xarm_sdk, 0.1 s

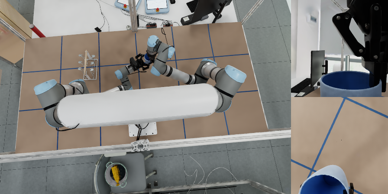R 466 -123 328, 3 1 -100, -91 -42 -3, 6. L 504 -114 291, 41 -91 0, -91 -41 2, 88. Camera -160 -26 1645, 23 -2 -97, -9 -100 -1
right.set_servo_cartesian([466.5, -123.1, 327.9, -178.0, 0.0, -65.2])
right.set_gripper_position(54)
left.set_servo_cartesian([504.2, -114.4, 291.5, 82.8, -89.0, 31.7])
left.set_gripper_position(850)

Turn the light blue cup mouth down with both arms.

right.set_servo_cartesian([466.5, -123.4, 327.8, -178.0, 0.0, -65.3])
right.set_gripper_position(1)
left.set_servo_cartesian([504.4, -115.1, 291.3, 82.5, -89.0, 31.9])
left.set_gripper_position(451)
